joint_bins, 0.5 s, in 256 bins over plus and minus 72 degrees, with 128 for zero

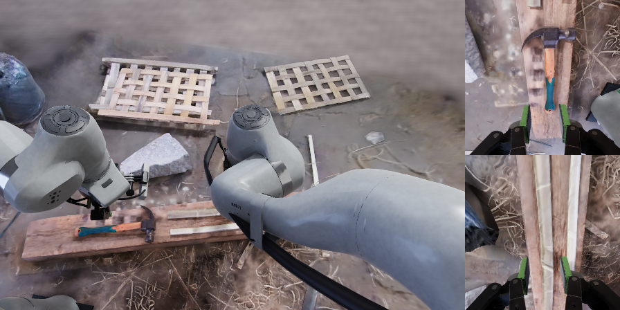R joints 41 12 2 -125 3 133 117, 388 -33 137, -7 -1 -100, -96 -26 7, 44. L joints -24 -32 0 -160 5 120 48, 285 296 198, -9 12 -99, -96 -26 6, 39. Camera 83 -51 950, 46 8 -88, 16 -99 0

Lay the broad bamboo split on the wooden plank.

128 125 127 129 128 124 127 127 128 128 128 128 128 128 128 115
